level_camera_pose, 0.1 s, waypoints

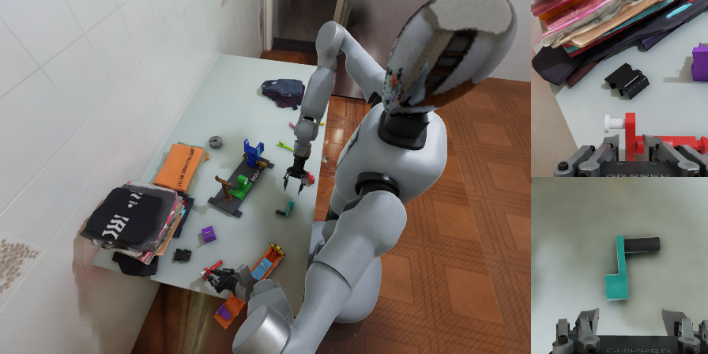R 123 990 597, -18 84 -51, -93 2 36, 61. L -215 978 230, -74 56 37, 61 34 71, 23. Camera 1041, 0 82 57, 100 0 0
R531747399482584449407502536061 L446745307426556537561534571023

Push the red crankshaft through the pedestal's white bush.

R531747399482584449407502536062 L445746308426557536561534571023
